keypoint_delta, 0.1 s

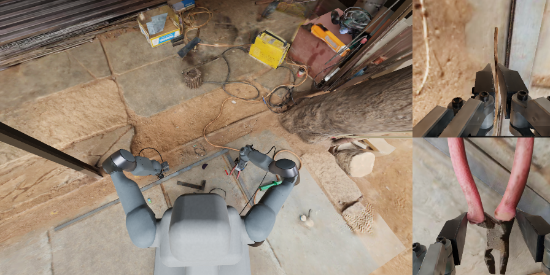R 290 1474 408, 0 100 0, -89 0 46, 50. L -338 1484 332, -4 100 6, 48 7 -88, 7. Camera 1528, 1 91 41, 100 -1 0

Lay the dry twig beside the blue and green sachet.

R479500501464500518537501481 L493499487500499502505500493
